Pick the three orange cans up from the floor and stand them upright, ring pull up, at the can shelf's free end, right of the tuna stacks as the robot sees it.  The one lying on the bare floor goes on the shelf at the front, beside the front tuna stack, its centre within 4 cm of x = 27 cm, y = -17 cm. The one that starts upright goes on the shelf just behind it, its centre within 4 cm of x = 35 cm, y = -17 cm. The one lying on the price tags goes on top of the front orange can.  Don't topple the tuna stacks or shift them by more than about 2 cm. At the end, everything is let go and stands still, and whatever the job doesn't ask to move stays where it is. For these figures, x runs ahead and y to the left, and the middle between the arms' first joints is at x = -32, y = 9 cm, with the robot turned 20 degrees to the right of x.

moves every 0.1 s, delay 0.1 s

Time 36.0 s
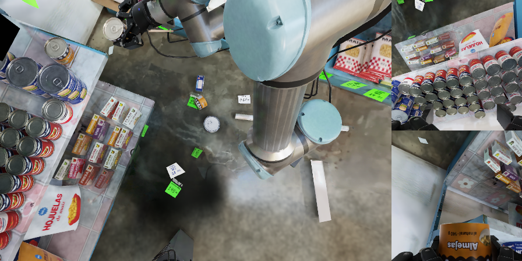C580 R434681355419558496514513402066 L397610212463588530437499422088

hold
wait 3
R490500495499498502490
R468500483495494508490
R441501464490488514490
R421504444485482519490
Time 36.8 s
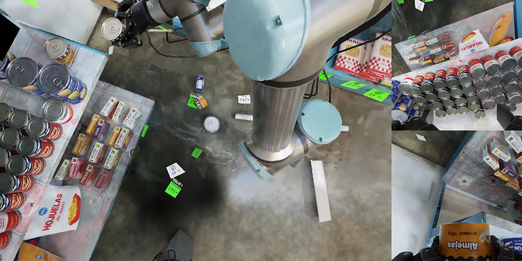C580 R432680354417556494515511402066 L397610212463588530437499422088

R417508430483479521490
R431510433484480518490
R453509449489485512490
R473507467493490507490
R486504482496495503490
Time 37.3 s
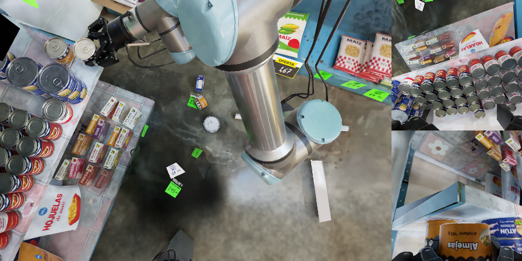C580 R411682337412537471532500405066 L397610212463588530437499422088

R493503491498497502490
R496502495
R498501497
R499501499
hold
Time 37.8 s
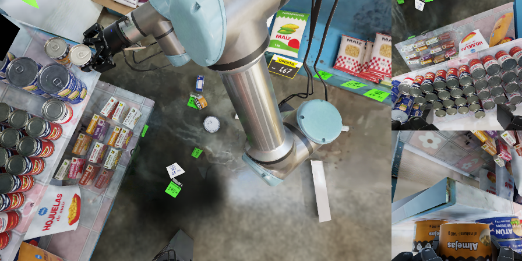C580 R409683334412534467535499406066 L397610212463588530437499422088

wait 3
R500501501
R500502501
R500503500
R500504500
R500504500
R500504500
R500504500
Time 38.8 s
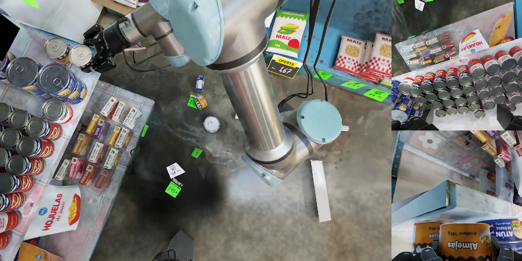C580 R409684334412534467535499406066 L397610212463588530437499422088

R500504500
R500504500
R500504500
R500503500
R500502500
